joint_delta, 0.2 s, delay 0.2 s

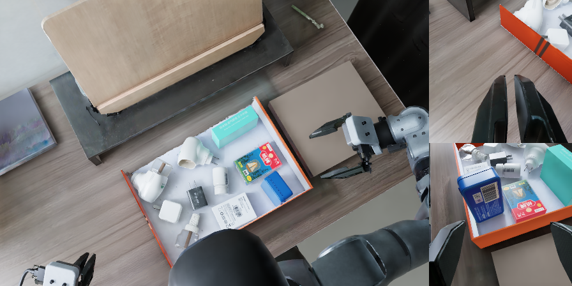R joints -2 -70 12 31 57 -31 92, 173 -256 103, 21 87 -44, 95 -29 -12, 75. L joints 35 63 33 -32 -50 24 -39, 200 205 110, 58 -57 -58, -68 -73 5, 7. Camera 90 13 975, 22 -11 -97, -46 -89 0

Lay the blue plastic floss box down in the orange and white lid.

R400469722514602383502501 L498504507505506492499499
